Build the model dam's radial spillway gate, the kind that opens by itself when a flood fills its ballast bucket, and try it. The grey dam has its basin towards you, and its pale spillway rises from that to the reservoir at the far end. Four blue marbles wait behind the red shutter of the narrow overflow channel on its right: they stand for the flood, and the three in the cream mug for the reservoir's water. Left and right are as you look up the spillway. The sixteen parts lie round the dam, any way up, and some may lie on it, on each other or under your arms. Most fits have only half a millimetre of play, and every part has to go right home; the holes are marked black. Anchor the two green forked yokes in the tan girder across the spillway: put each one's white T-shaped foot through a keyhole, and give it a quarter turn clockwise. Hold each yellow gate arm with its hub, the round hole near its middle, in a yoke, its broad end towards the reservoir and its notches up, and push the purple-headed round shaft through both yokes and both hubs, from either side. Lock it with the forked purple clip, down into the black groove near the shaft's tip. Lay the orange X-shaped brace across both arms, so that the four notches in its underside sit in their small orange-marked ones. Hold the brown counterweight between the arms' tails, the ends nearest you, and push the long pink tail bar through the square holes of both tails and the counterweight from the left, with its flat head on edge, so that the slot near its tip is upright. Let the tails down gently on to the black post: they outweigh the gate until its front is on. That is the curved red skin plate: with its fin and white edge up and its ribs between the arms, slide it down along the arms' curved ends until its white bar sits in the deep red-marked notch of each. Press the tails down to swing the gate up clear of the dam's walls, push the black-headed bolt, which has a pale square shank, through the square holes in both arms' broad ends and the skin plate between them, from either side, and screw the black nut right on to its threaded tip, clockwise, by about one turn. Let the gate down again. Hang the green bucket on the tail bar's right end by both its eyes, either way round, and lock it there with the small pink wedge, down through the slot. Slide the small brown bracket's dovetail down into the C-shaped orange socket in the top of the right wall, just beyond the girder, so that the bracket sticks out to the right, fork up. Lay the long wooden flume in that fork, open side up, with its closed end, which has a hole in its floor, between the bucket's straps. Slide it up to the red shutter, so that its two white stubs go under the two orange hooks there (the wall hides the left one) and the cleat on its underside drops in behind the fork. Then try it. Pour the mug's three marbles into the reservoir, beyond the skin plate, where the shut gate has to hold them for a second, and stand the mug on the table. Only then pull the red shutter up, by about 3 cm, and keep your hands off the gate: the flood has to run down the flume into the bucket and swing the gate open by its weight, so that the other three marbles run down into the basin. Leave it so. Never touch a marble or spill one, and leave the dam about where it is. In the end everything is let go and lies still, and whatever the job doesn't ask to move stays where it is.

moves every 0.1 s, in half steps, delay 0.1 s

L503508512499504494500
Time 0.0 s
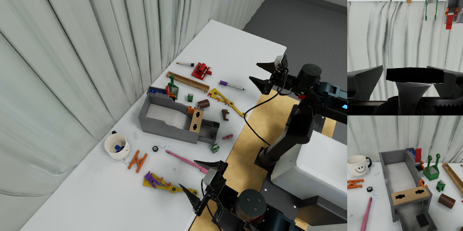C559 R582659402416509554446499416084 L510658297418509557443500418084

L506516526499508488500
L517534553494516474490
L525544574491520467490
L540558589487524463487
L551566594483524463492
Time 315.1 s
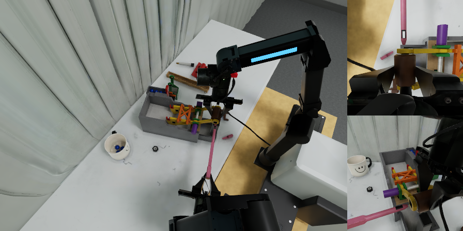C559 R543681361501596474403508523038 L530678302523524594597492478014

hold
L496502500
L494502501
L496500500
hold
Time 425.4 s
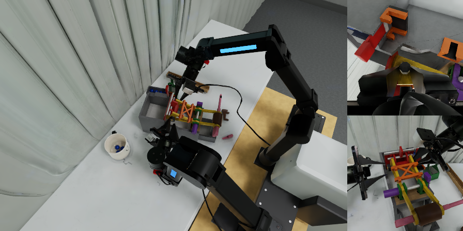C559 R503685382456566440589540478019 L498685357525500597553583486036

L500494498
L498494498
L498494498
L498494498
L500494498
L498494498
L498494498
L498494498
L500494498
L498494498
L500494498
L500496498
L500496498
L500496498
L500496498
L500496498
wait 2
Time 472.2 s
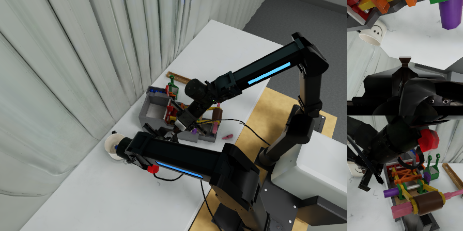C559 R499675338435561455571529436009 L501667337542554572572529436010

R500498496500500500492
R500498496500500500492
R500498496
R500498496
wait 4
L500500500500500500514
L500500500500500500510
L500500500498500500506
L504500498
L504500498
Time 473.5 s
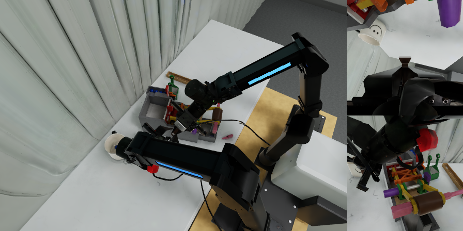C559 R499675338435561455571528435009 L501667337541554573571531437019

L504502498
L504502498
L504502498
L504500496
L501498494
R499502506495506494492 L494490482
R497504512491512489492 L487482471
R495508531479528472492 L486476455499502510500
R494510543472542460492 L489474445498506518500
R499512554465554451492 L494478438496510541500
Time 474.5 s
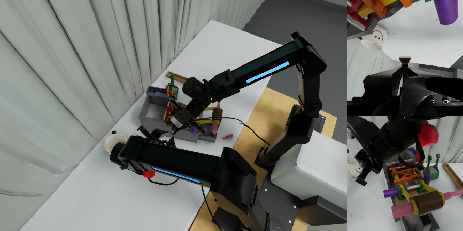C559 R498675340436563456568520429009 L498664333540555573571532437019

R503514556463558447492 L500484438495514559500
R507514558463562445492 L498492438490518569507
R511514559465564447492 L492498436487518574507
R517512557467566447492 L490500435485516576507
R519510556467568449492 L486498435483516576500
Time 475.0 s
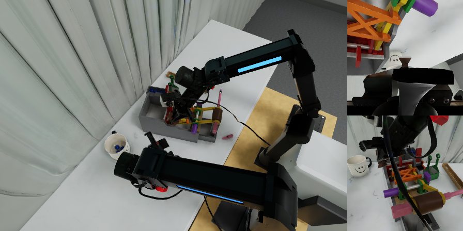C559 R497676352445575464530477407009 L496660318518572567545555429025

R525508556469570449492 L482496433479514576505
R527508556471570450492 L482494431475512575500
R533506555473570450492 L480490430471508573505
R535504555473572450492 L479486428469506573500
R541502554476574452492 L479484426466504571505
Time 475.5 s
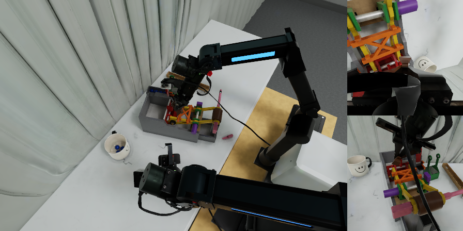C559 R502676365458586470468455417009 L494659302477581554503556417033

R543502552478574452492 L479480424464502570500
R547500550482574451492 L483476421462498568505
R551498550482574451492 L487472421460496568500
R553512547485576451492 L489472425459492562505
R553528547485576451492 L491472428461488556500
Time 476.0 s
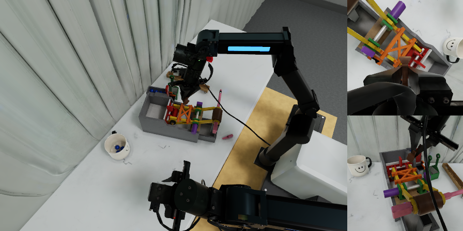C559 R511674377474593472413466465009 L491655282432567530480522405041

R552554543490574453492 L495476444472490541500
R550570544492570455492 L496480460480492528500
R539574533495554464492 L498486482489496515500
R530570525498540474492 L497492492495498509500
R517548514503522486492 L498496496
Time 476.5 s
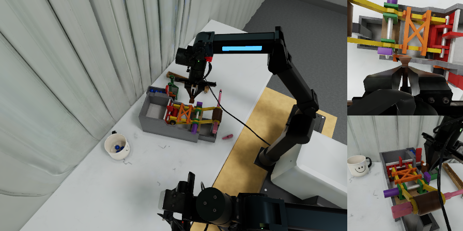C559 R520686385490595472401494515009 L491652273417553515483501402043

R509530509503510492492 L500496498
R507516507503502494492 L500496500
R509512505503502494492 L500496500
R511508505503502494492 L500496498
R511504505504502496492 L500496498
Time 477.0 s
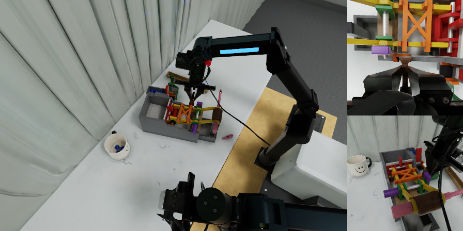C559 R520691386491596472402497521009 L491652273416553515483500401043

R511504505503502494492 L500496498
R511504507503502494492 L500496498
R511502507504500496492 L500496500
R512504505503500494492 L500496500
R512504505503500494492 L500496500
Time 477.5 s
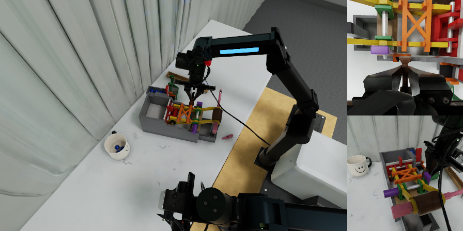C559 R520691386491596472402497521009 L491652273416553515483500401043

R512504505503502494492 L500496498
R511504505504500496492 L500496498
R511504505503500494492 L500496500
R511502505504500496492 L500496500
R511502505504500496492 L500496498
R511504505503502494492 L500496498
R511502505504502496492 L500496498
R511502505504500496492 L500496500
R511502505504500496492 L500496500
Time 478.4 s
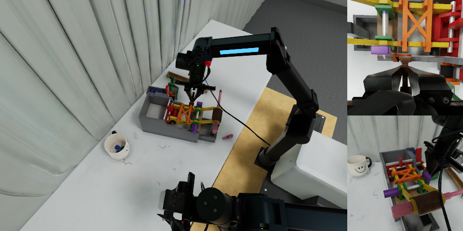C559 R520691386491596472402497522009 L491652273416553515483500401043

R511500505504500496492 L500496498
R511500507504500496492 L500496498
R511500507504500496492 L500496500
R511500505504502496492 L500496500
R511500505504502496492 L500496500
R511500505504500496492 L500496498
R511500505504500496492
R509500505504500496492
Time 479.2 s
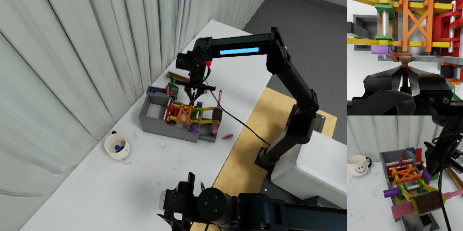C559 R520691386491596472402497522009 L491651273416552515483500401043

R509500505504500496492
R511506505502502496492
R512512505
R512510505
R511502505
R509500505
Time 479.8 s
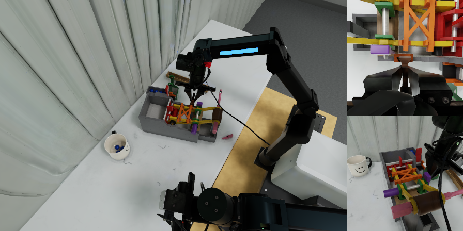C559 R521693386491596472402497522009 L491651273416551515483500402043

R509498505
R509498505
R509500505
R509498505
R511498505
R511500505
R509500505
R509500505
R511500505
R511500505
R509500505
R509498505
R511498505
R511500505
R511500505
R511500505
R511500505
R511500505
R511500505
R511500505
R509500505
R506500503
R504500502
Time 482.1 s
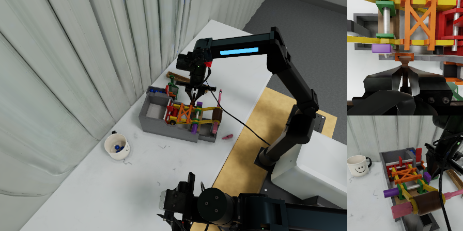C559 R521693386492596472402498522009 L491651273415551515483500401043

R504500502
R504500504500502498492
R502500504
hold
hold
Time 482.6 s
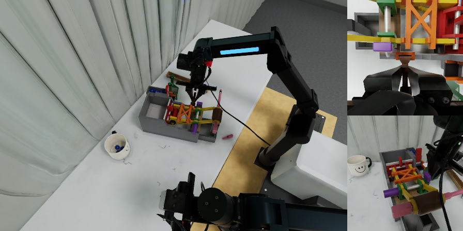C559 R522693387492596472403498523009 L491651273415551515483500401043

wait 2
R500504500
R500508500
R500514500
R500518500
R500516500
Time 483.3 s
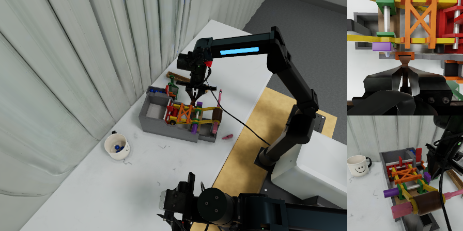C559 R522693387492596472403498523009 L491651273415551515483500401043

R500516500
R500520500
R502516500
R500518500
R500520500
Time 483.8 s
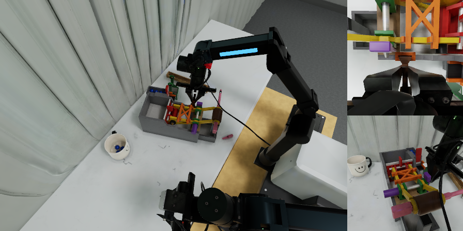C559 R522696387492596472403498523009 L491651273415551515483500401043

R500516502
R500516502
R500518502
R500518500
R500518500
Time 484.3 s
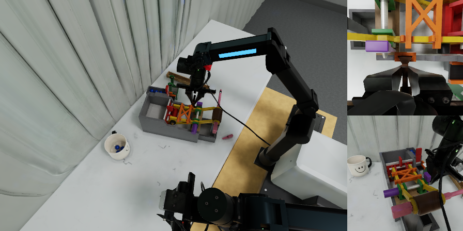C559 R522698387492596472403499523009 L491651273415551515483500401043

R500520502
R502516502
R502516502
R500514502
R500512502
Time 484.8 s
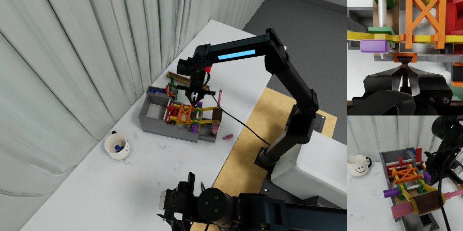C559 R522701387492596472403498523009 L491651273415551515483500401043

R502510502
R502508502
R502508502
R502508502
R502508502
R502506502
R502508502
R502508502
R502506502
R502506502
R502508502
R502508502
R502508502
R502508502
R502508502500498498514
R502506502500498498510
R502506500502500500506
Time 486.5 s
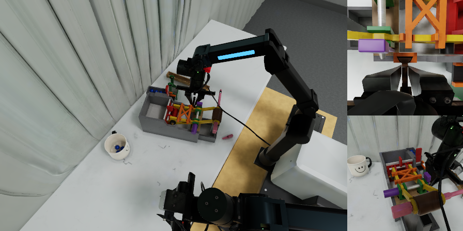C559 R522701387492596472403499523015 L491651273415551515483500401043

R502506500
hold
hold
hold
hold
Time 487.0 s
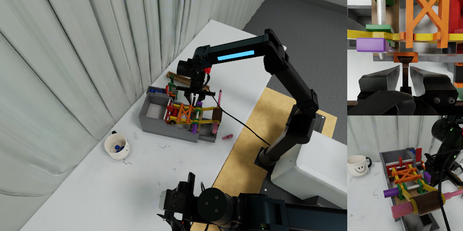C559 R522702387492596472403499523019 L491651273415551515483500401043

R500498500
hold
R500484504
R503472508
R499456514500496502506
